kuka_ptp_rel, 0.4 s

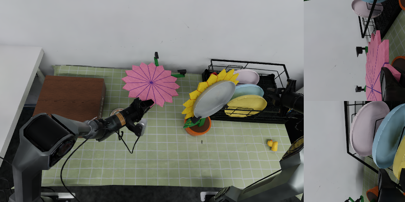R joints -49 108 -78 56 54 6, 397 -532 261, 73 18 -66, -67 2 -74, 18. L joints -36 120 -48 20 -61 76, 364 -54 202, 59 -79 -16, -14 10 -99, 6. Camera 5 -2 893, 47 -7 -88, -1 -100 8

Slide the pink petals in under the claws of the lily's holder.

R: GRIP(18.0)
L: PTP_REL {A1 0.06, A2 1.17, A3 -2.55, A4 0.32, A5 1.14, A6 -0.50}
L: GRIP(0.0)
